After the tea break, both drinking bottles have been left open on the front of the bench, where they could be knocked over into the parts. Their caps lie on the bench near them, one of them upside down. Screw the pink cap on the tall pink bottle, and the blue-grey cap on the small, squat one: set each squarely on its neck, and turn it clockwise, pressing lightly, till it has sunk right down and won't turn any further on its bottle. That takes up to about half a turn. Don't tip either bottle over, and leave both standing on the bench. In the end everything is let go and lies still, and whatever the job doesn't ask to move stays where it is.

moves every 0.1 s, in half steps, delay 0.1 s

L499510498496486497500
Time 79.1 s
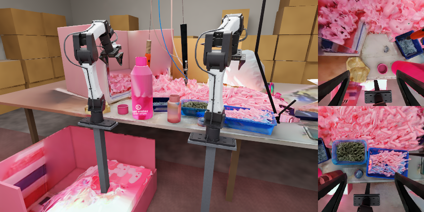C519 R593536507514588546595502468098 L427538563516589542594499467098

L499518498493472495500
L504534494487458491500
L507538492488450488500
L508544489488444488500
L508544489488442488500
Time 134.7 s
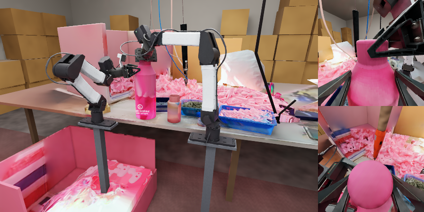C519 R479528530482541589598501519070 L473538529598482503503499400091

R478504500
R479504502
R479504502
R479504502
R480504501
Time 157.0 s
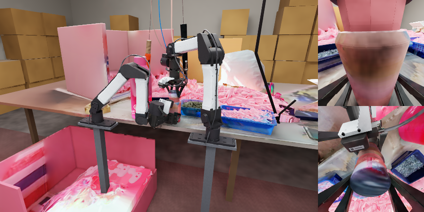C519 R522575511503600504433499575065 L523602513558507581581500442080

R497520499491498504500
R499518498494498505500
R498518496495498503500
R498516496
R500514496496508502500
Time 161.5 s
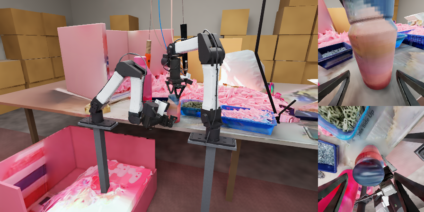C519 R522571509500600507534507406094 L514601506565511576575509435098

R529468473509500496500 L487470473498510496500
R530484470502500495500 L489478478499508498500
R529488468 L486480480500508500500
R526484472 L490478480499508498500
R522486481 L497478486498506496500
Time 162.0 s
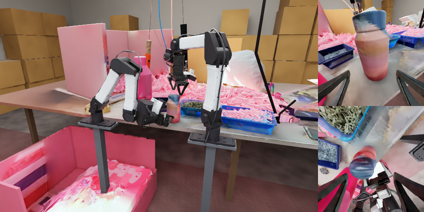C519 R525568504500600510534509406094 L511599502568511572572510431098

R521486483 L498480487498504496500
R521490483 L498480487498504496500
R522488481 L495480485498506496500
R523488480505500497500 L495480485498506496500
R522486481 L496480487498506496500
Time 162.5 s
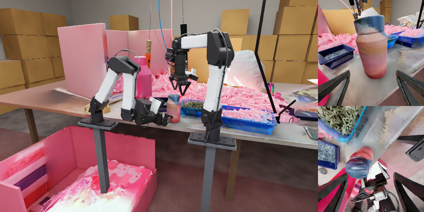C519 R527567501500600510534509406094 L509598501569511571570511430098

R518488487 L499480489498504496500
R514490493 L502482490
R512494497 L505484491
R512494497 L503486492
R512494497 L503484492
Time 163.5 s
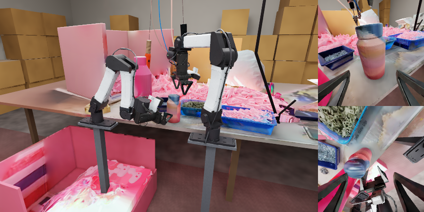C519 R529566500501599512534511407094 L509596500570511570570509429098

hold
hold
hold
hold
hold
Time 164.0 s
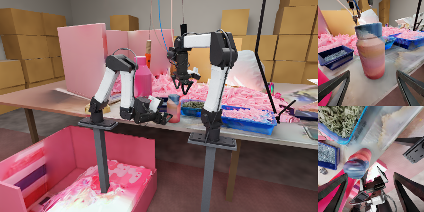C519 R530566500502599512534511407094 L509596500571511570569509428098

hold
hold
hold
hold
hold
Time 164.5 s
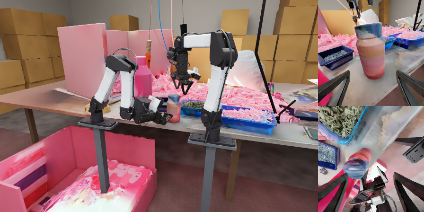C519 R530566500502599512534511407094 L509596500571511570569509428098

hold
hold
hold
hold
hold
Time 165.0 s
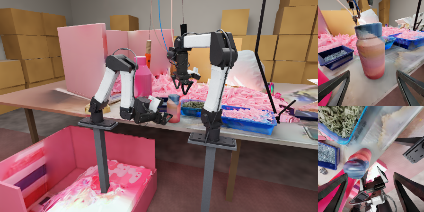C519 R530566500502599512534511407094 L509596500571511570569509428098

done
